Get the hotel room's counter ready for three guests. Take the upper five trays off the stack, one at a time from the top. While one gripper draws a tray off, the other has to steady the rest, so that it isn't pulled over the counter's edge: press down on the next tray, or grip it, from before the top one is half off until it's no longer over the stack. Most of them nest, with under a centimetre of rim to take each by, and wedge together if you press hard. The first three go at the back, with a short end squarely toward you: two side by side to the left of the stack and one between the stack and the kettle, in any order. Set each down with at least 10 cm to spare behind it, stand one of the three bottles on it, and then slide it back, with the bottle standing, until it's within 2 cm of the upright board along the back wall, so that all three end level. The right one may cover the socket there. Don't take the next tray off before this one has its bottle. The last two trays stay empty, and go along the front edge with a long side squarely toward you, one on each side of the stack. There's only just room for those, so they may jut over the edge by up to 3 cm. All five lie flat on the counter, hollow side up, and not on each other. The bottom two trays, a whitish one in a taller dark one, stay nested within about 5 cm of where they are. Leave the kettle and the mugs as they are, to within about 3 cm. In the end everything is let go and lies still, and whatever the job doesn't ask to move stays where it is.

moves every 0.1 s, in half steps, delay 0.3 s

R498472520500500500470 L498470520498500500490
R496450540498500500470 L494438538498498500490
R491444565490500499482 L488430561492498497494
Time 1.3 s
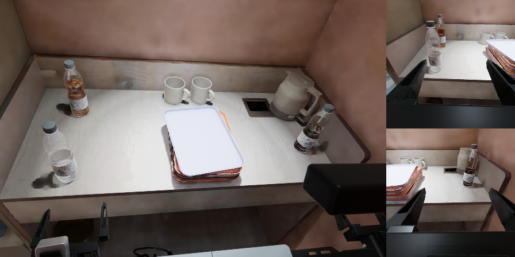C545 R619630329489498599599500511100 L453631312478497597597502522099

R490452581482500498500 L482434573490498497500
R495468586478504498500 L490452577487500493500
R503478587478508498500 L496464574487502489500
R507492585478510498500 L517474574488510485500
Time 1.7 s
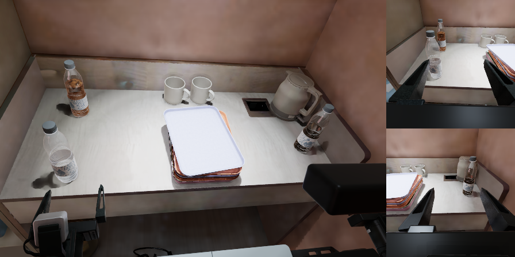C545 R617618337489495599599500511071 L452620321477501597597502523090

R510500581478510498500 L511478571490506483500
R512502580480508498500 L519484572490506483500
R514504580482508500500 L521488572488506483500
R518508580482510500500 L527492573488506483500
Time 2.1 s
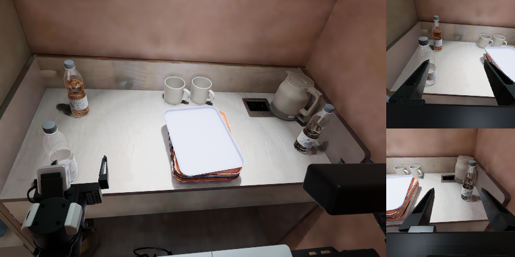C545 R618612351494504600600500506071 L453615335481512597598494520090

R518512580480510500500 L529494571488504485500
R518514580480508500500 L533500568485504486500
R520516578482508500500 L537500568485504488500
R522522579482508500500 L539502566485502488500
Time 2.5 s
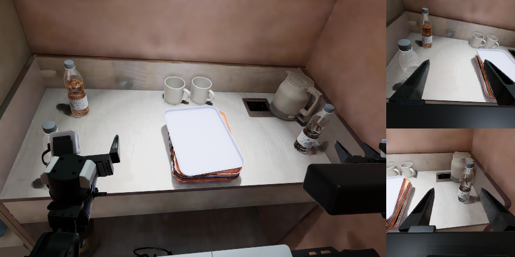C545 R620611364498513599600500502071 L457614348487522597597484517090

R522526577482508500500 L542504565485502490500
R522528577480508500500 L544506561485502492500
R524530575480508502500 L546506559485500492500
R524530575482506502500 L550508557485500492500
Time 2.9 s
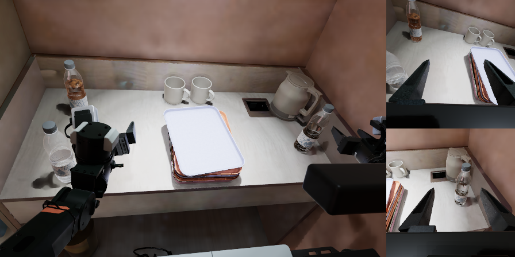C545 R624611378503521598600500497071 L465615360491533594596478517090

R527532573482506502500 L555510556484500494500
R529536573480506502500 L555510552484500496500
R529536571480508502500 L557510548484500496500
R529536567482508500500 L560510544484500496500
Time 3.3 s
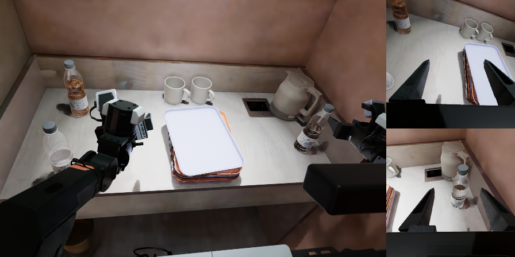C545 R628614391506530595600500493071 L475617370494544589595475519090

R528536563484506502500 L564512543484500498500
R520530540488504501500 L567512537482500500500
R510522517492502501500 L567510533482498502500
R504514504 L570508527482498502500
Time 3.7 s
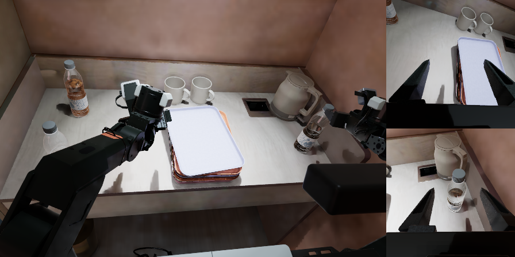C545 R633617403509539591599500490071 L486620378495555583595476522090

R502504502 L570508521483498504500
L547504515490500503500
R502504500 L540502506492500503500
R502504500 L536502498489498505500
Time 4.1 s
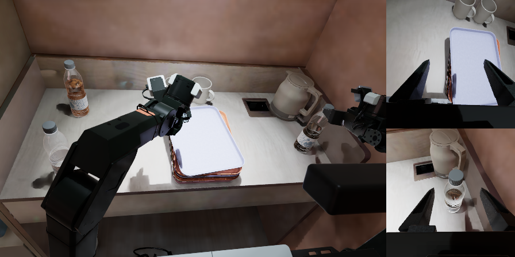C545 R634619405510542590599500489071 L499623382493566575595481526090

L542498500491498505500
L534502501494498503500
L522500500494498503500
L516498498496498504500
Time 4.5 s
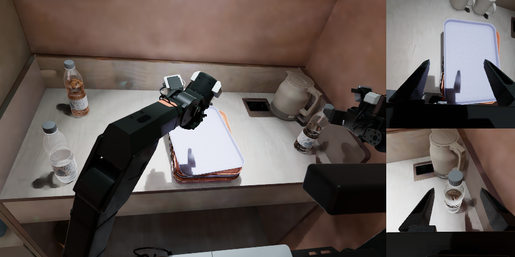C545 R634620405510543590599500489071 L506624382491571570595486527090

L516498498498498504500
L515500495498498504500
L515500495496498504500
L514498497
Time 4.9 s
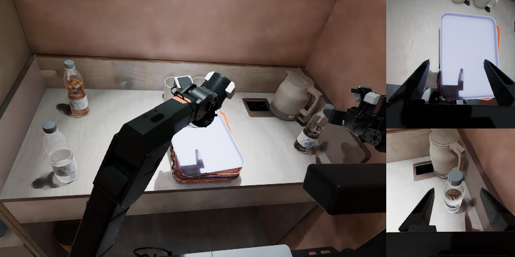C545 R634620405510543590599500489071 L510625381488574567595490528090

L514498499498500502500
L506498501
hold
hold
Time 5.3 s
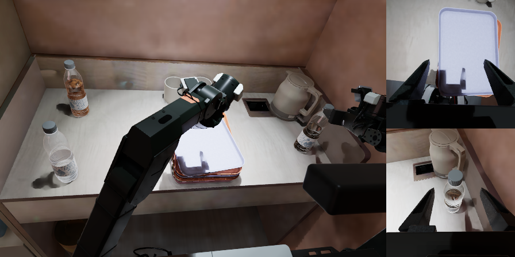C545 R634620405510543590599500489071 L513625379487576564596493528090

hold
hold
hold
hold
hold
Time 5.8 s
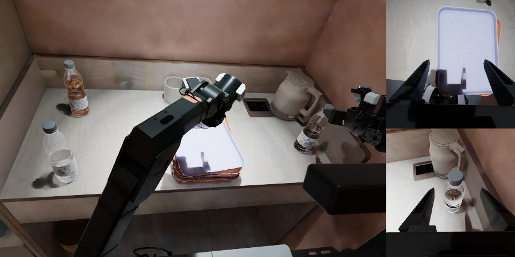C545 R634620405510543590599500489071 L513625379487576564596493528090

hold
R502508516500500500484
R504516535500500500484
R507524549500500500491
R507530553
R507530549
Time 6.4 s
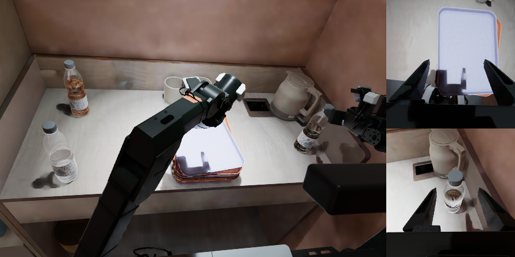C545 R634621407510542590599500489056 L513625380487575564596493529090

R507528545
R505518529
R501510514500500500465
R499502506502500500465
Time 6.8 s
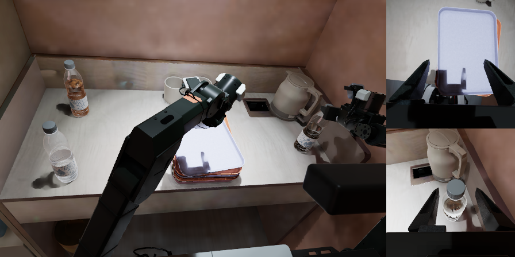C545 R636625416510543590599500489055 L513625380486575564596493529090

R500496504502500498478
R500494502502500498489
R498494502502500500490
R500494502502500500490
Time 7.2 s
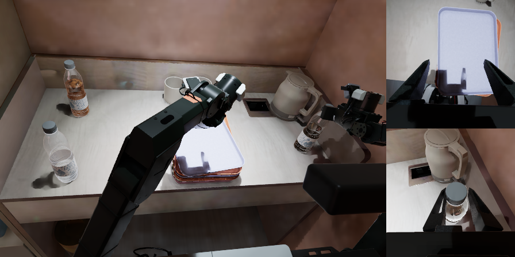C545 R636627417510543590599500489031 L513625380486575564596493529090

R500478502
R500462502
R500450502
R500436502508500499490
R502440504512500499490
R502452502512500499490
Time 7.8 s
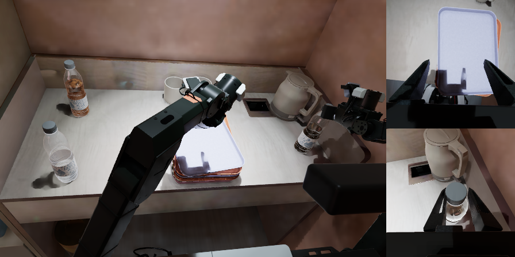C545 R636626417510547588599500489031 L513625380486575564596493529090

R500466500508500499490
R500472502506502499490
R500470502508500499490
R500470504510500499490
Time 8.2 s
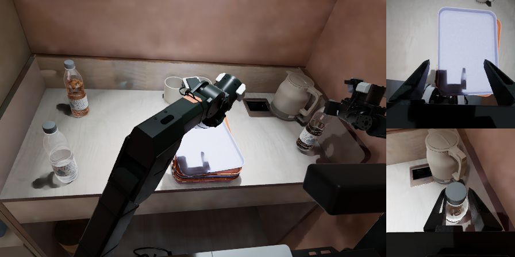C545 R636622417510546588599500489031 L513625380486575564596493529090

R500474502508500499490
R500484500
R500494500
hold
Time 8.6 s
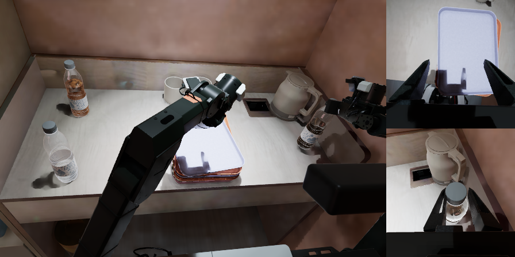C545 R636620417511543589599500488031 L513625380486575564596493529090

hold
hold
L489524505493500493460
L479546510487502487460
L465564512484502482460
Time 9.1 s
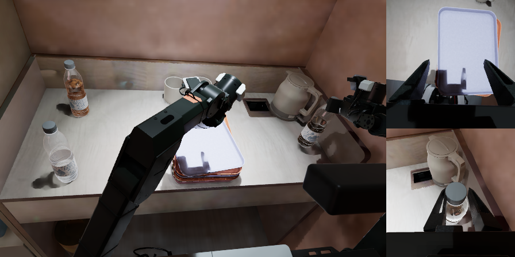C545 R636619417511543590599500488031 L513625380486575564596493529090

L461568512482502482461
R516504484498504500490 L461564510482502482473
R530508467498510500490 L463562512484502480489
R543508452500512500490 L463564512484502480500
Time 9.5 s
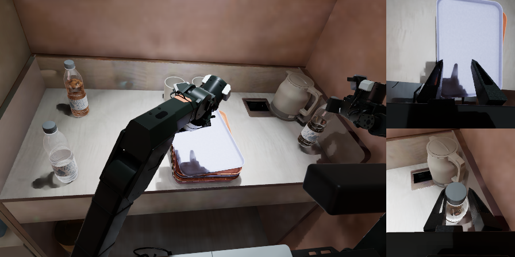C545 R636619417511542590599500488031 L510635382497582557595485528029

R549502449502514500490 L463564512484504482500
R536496465502510500490 L475540507489502489500
R529496469502510500490 L483540508491500493500
R529500471502510500490 L493540511493502491500
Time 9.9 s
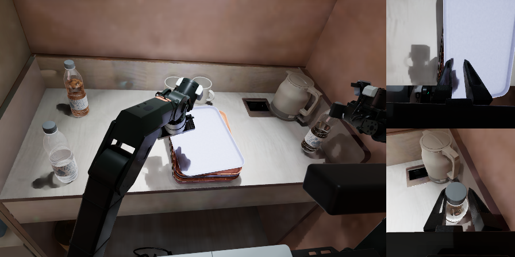C545 R641621411516544589599500483031 L504646385510587548593474527018

R529506469500508502490 L493540511495502491500
R527512473500508500490 L491538509
R522514480500506500490 L499528508
R516516484 L505520509
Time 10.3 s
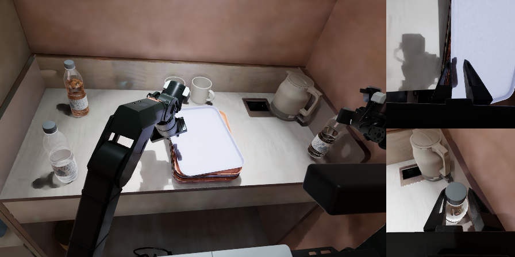C545 R646622406520543588598500478031 L501654387515589544591471528018

R515514488500504500490 L505516507
R511508491 L504512502
R507510495 L504508500
R504514496 L502504500
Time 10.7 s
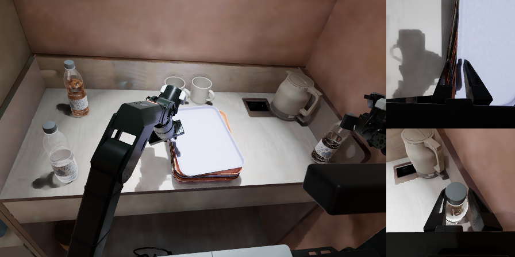C545 R649624403522543587597500476031 L501658389515589543591471529018

R504518498 L502504500
R504520498 L502504500
R504516498498502502530 L504504500500502500482
R504510498498502502530 L502502498498502500482
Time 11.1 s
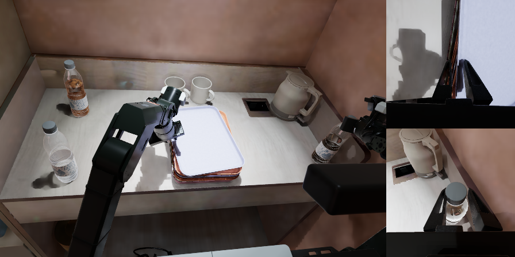C545 R649626402523542588597500475031 L501659389515589543591471529018

R502514498494500501521 L502502498500502500494
R501524494492500503500
R501526494490502503500
R501528494490502503500
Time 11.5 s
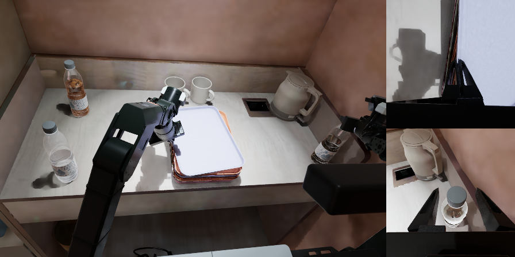C545 R650624403523539589597500475059 L501659389515589543591471529001

R500522496492500503500
R500514498
R500510498
R500506500
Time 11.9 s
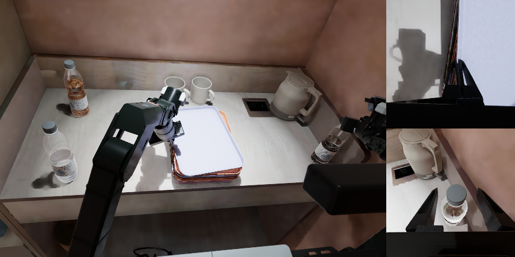C545 R650625402523541588597500475059 L501659389515589543591471528001

hold
hold
hold
hold
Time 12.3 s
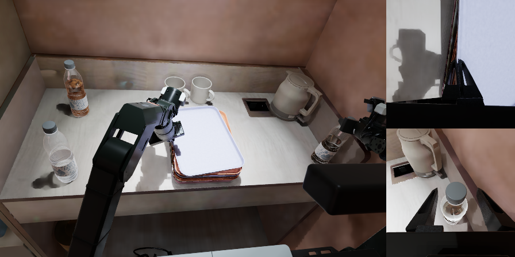C545 R650627402523543588597500475059 L501659389515589543591471528001

hold
R493492473498498500530 L500480500500500498499
R485486448494494501530 L500460500501500494499
R470472441494492501518 L484458502501504494499
R460466444494492499500 L467456507504510496499
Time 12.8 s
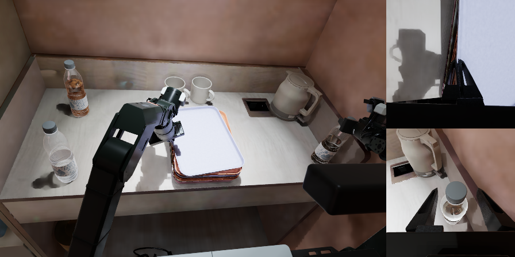C545 R649627402523544587597500475072 L501659389515589543591471528001

R442468460494490499500 L448466515506510499499
R428474473494488499500 L440476514506512499499
R421480486494488501500 L442484512504512498499
R416480493496488502500 L445486510504512498499
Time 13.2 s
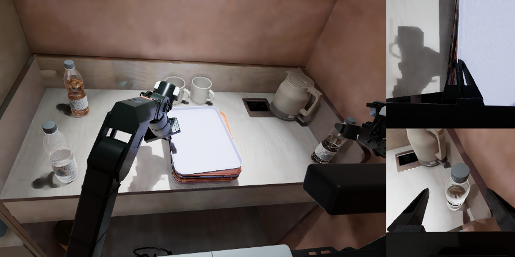C545 R643626391518552584598500479089 L496655388519590540593470522001

R414482499496486502500 L469486509504506498499
R411486501494486499500 L487488509
R413488501494486499500 L499488506
R411492503492486501500 L503490506
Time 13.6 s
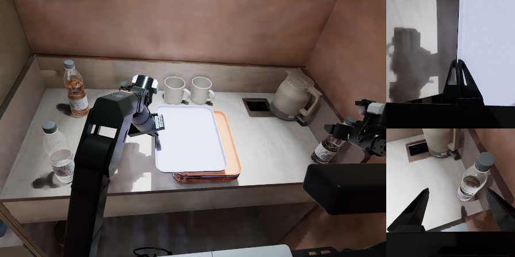C545 R630624389513557581599501484089 L486654389523589539595470513001

R413496503492486501500 L503490506
R413496503492486501500 L503490506
R413498501490486501500 L504490504
R413498501490488501500 L502492502
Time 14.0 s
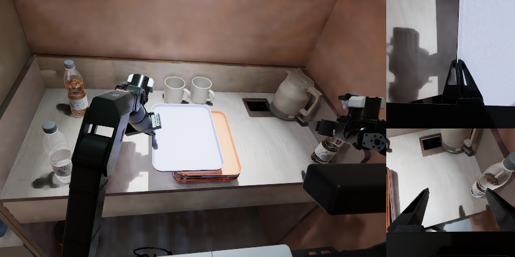C545 R616623389508561579599501490089 L485654390522589539594470514001

R413498503492488501500 L502494502
R413498503492486501500
R413500501490486501500
R415500501490488501500
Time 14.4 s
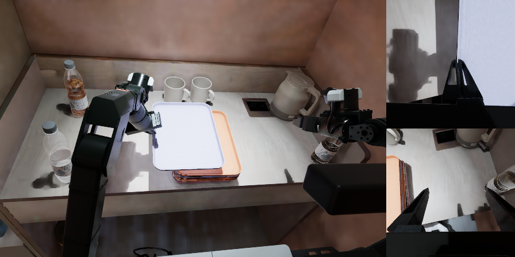C545 R602622389502566575600502495089 L486652390523589540594470513001

R415500501490488499500
R413500501490488499500
R413502501490488501500
R415502501490488501500
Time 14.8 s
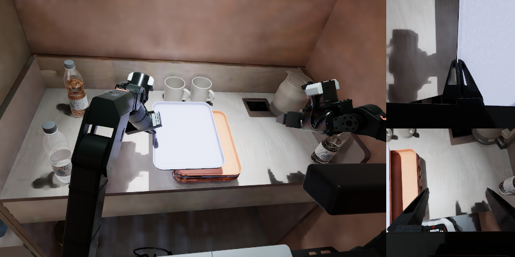C545 R588621389497571571600504501089 L486652390523589540594469513001

R415504501490490501500
R417504502492490501500
R441506502494490499500
R452508501494492499500
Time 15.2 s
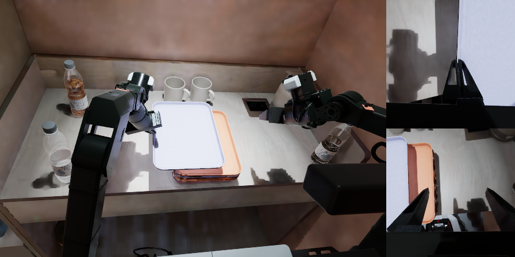C545 R574620389493575566600505505089 L486652390523589541594469513001

R456504499494494499500
R454502501496494500500
R460502500496494500500
R468504501496496500500
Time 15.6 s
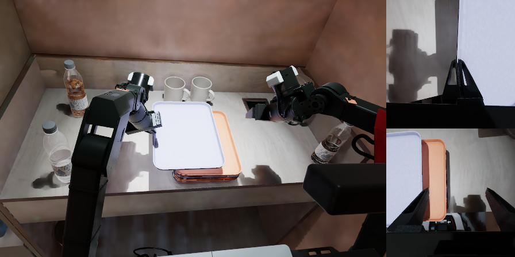C545 R564620389490577563599506509089 L486652390523588541594469513001

R474502501
R476502500498496502500
R478502500
R480502500498498500500
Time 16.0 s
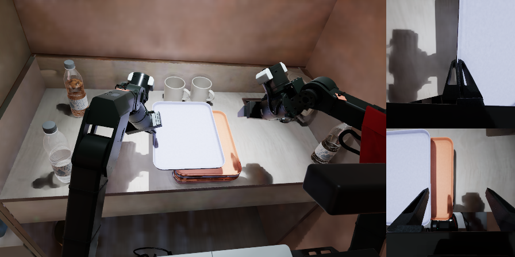C545 R559620389489579561599506511089 L486652390523589541594469513001

R480500500498498500500
R482502500
R490502499
R494502499
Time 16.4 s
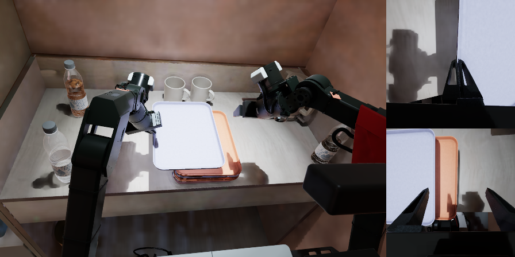C545 R556620389487579559599507512089 L486652390523589540594469513001

hold
hold
R496498498
hold
